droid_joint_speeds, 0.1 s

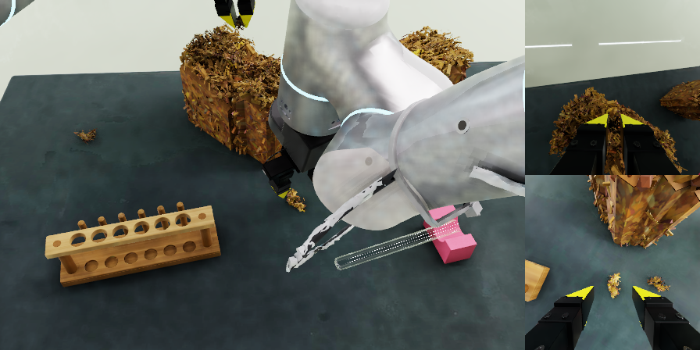R joints 47 -56 -25 109 -34 56 28, 622 -22 59, 21 13 -97, 52 -86 0, 52. L joints -19 -70 14 36 26 19 -8, 860 71 208, 23 -16 -96, -17 -98 12, 13. Camera 90 17 692, 66 2 -75, 0 -100 -3

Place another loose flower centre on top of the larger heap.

[-0.09, -0.19, -0.04, -0.06, -0.03, 0.15, 0.03, 0.38, 0.06, -0.03, 0.00, 0.07, 0.02, 0.10, 0.00, 1.00]
